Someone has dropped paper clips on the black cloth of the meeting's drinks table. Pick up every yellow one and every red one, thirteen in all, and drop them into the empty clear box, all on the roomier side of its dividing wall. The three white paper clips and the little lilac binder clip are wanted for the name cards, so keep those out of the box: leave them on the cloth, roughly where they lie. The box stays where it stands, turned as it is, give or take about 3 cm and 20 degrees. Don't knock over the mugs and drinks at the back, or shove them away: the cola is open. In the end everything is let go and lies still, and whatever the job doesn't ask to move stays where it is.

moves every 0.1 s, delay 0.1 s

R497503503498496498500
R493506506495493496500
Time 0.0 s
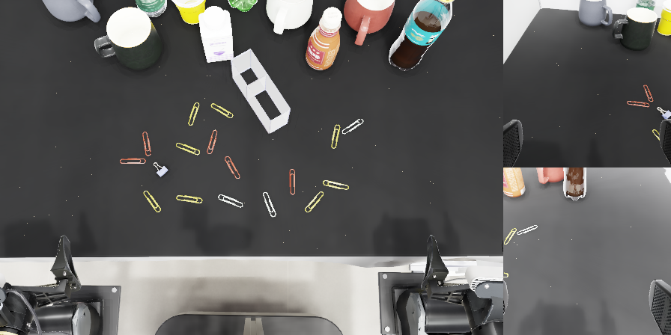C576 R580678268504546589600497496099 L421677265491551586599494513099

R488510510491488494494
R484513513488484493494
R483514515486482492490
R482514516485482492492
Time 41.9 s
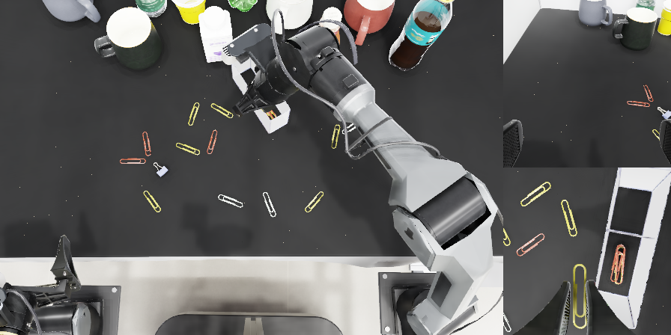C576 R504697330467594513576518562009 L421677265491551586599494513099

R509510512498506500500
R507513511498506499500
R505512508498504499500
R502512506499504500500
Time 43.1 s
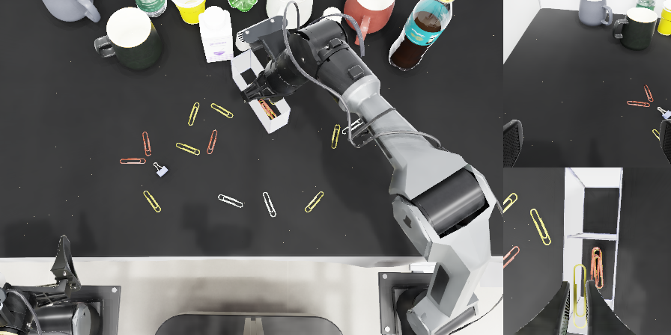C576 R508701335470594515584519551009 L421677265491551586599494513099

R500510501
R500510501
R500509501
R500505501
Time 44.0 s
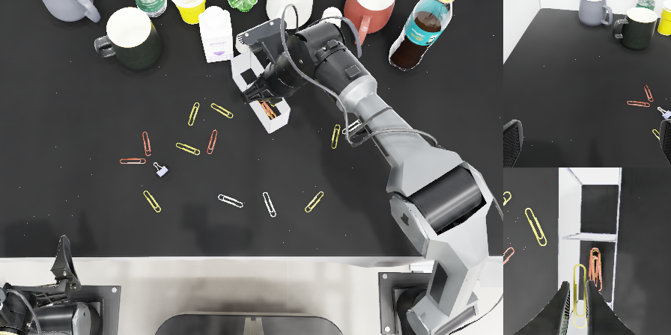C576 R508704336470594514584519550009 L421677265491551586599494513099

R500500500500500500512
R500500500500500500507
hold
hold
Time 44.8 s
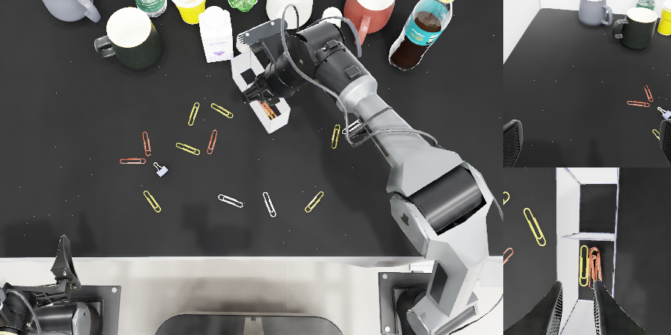C576 R508704336471595515586519548020 L421677265491551586599494513099

R529484484497518500500
R535491481496519499500
R536498481495520499500
R535505481496520499500
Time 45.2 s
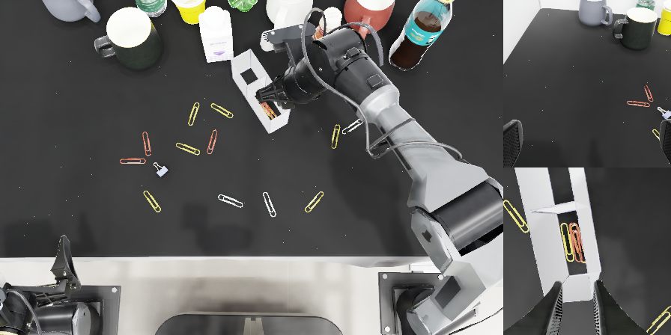C576 R518701331476596517594519528020 L421677265491551586599494513099

R534508482497520499500
R533511483498520499500
R532513483498520500500
R531515484498519500500
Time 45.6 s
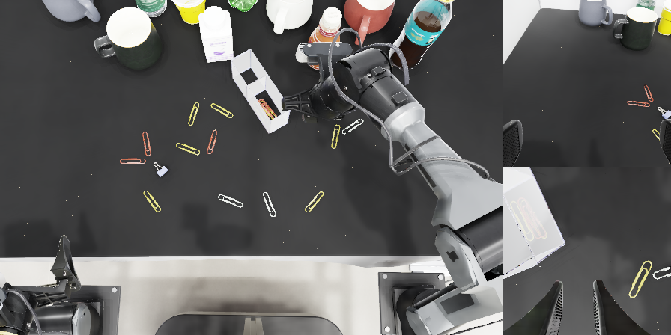C576 R530705325482597517598517505020 L421677265491551586599494513099

R527515487498517500500
R519511491499513500500
R514510493499511500500
R510510494500509500500
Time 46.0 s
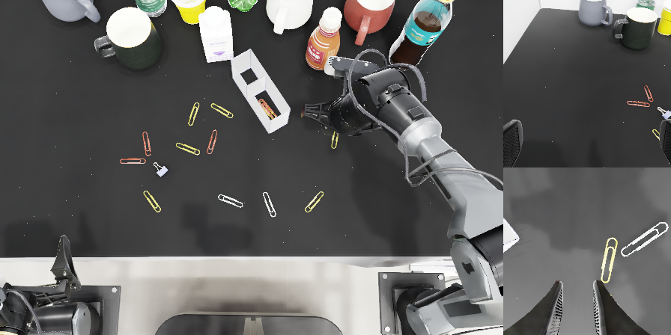C576 R538711321486598516598516486020 L421677265491551586599494513099

R509510495500508500500
R507509496500506500500
R506505497500505500500
R503504498
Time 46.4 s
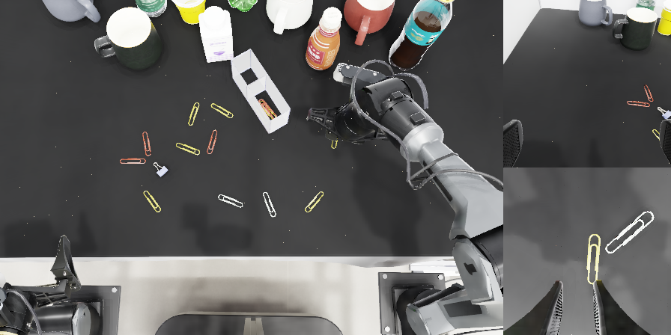C576 R541715320488598516596515477020 L421677265491551586599494513099

R502505499
R501506499
R501508499500501500500
R501508498
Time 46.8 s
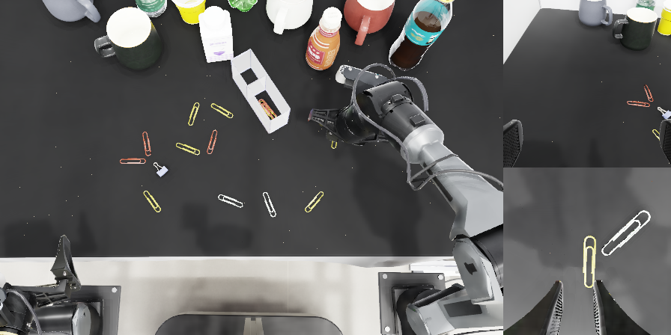C576 R542716320488598517596516475020 L421677265491551586599494513099

R500507498
R500504498
R500503498
R500502498
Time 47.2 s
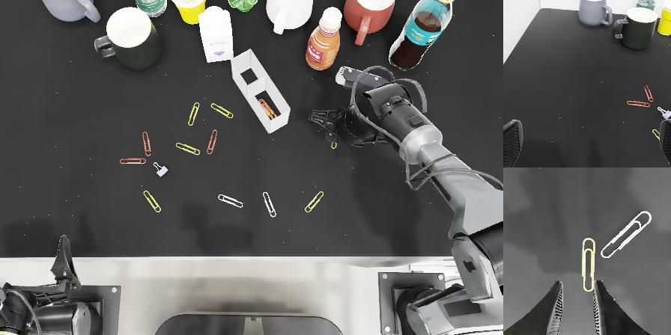C576 R542717320488598518595516475020 L421677265491551586599494513099

R500502498
R500502498
R500502498
hold
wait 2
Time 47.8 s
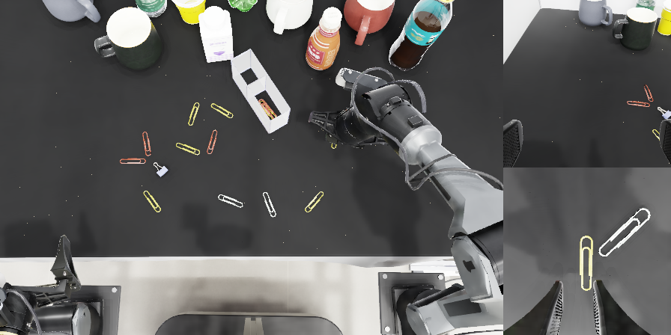C576 R542718319489598517595516474020 L421677265491551586599494513099

hold
R500507501
R501515501
R501518501
R500517501
R500514501
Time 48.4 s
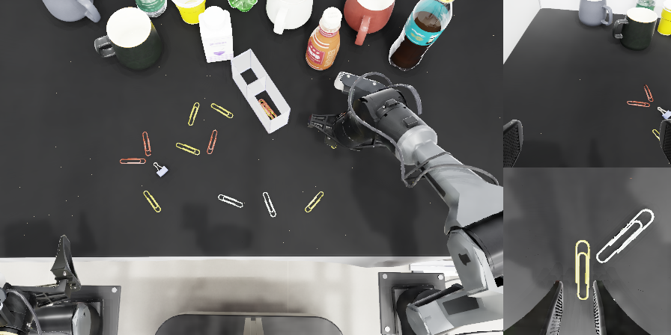C576 R542722319489598517595515474020 L421677265491551586599494513099

R499512501
R499508501500500500495
R500506501500500500495
R500506500
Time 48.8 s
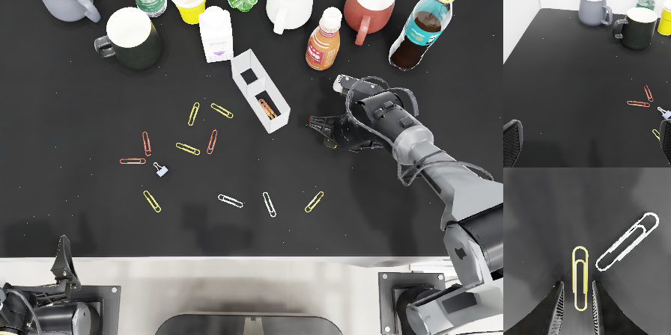C576 R542725320489598517595515474017 L421677265491551586599494513099

R500506499
R500506499
R500506499
R500506499499500500492
R500506499499500500492
R500500499500499500500
